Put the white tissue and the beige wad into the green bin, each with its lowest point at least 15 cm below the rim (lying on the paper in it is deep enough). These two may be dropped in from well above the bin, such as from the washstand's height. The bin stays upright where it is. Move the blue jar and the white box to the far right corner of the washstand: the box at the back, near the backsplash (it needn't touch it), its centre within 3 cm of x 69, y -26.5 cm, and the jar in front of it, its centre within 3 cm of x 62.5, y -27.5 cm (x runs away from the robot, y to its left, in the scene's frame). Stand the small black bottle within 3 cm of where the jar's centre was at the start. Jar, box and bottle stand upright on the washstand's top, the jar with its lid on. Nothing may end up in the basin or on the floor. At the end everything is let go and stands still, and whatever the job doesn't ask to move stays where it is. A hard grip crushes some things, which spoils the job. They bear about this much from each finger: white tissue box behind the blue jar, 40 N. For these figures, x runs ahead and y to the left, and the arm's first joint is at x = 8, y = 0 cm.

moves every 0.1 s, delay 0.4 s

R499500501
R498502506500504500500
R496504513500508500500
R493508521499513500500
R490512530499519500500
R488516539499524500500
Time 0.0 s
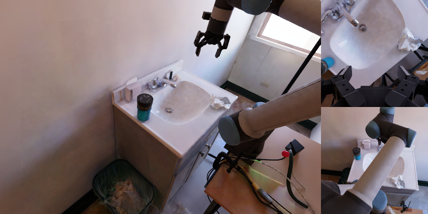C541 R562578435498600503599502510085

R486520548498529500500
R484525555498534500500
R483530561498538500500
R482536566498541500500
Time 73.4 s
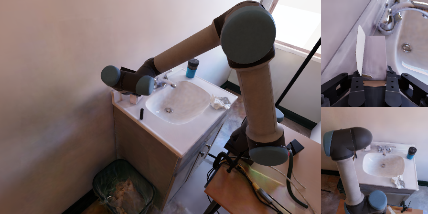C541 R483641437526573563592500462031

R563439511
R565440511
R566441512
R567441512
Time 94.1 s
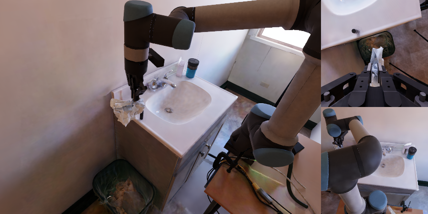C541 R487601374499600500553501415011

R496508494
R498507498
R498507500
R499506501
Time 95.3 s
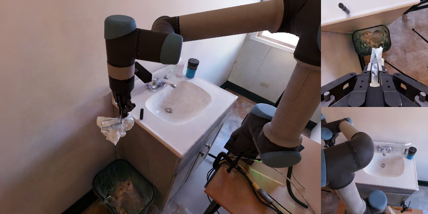C541 R480606360500600500559500420010

R501499500500500500540
R501499500500500500540
R501499500500500500535
R500499500500500500535
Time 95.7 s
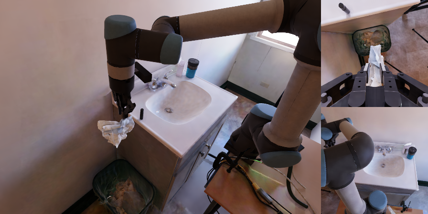C541 R480606360500600500559500420028

R500499500500500500526
R500499500500500500512
hold
hold
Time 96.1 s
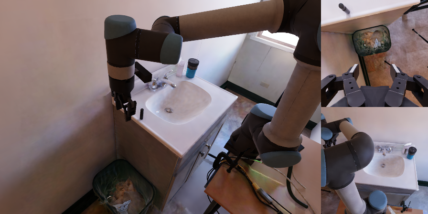C541 R480606360500600500559500420066

hold
hold
hold
hold
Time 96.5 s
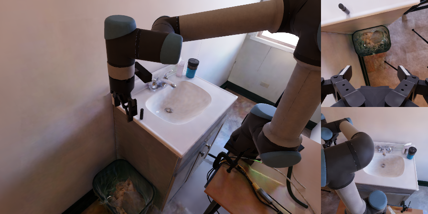C541 R480606360501600500559500420085

hold
hold
hold
hold
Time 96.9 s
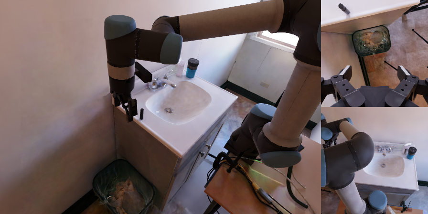C541 R480606360501600500559500420085

hold
hold
hold
hold
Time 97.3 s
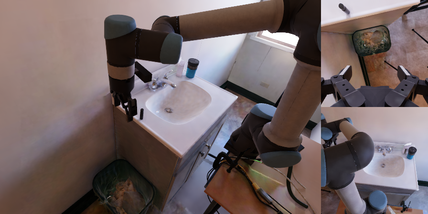C541 R480606360501600500559500420085

hold
hold
hold
hold
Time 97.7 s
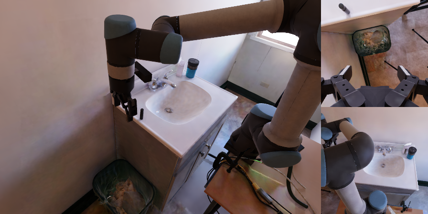C541 R480606360501600500559500420085

done
